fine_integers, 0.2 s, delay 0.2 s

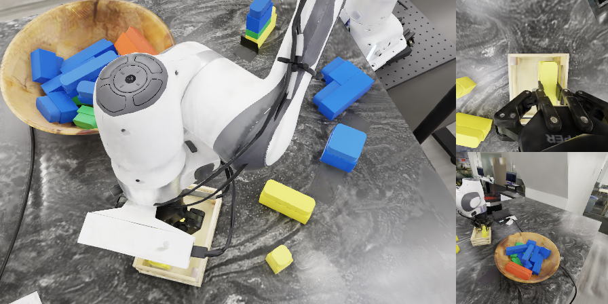R 649 296 61, 11 13 -99, 75 -66 -1, 26. Camera 631 489 685, -21 -40 -89, -89 46 0
64867,29591,6106,-27824,-12644,-2356,2647

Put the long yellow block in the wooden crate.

65676,30072,5523,-27532,-12779,-2838,4149
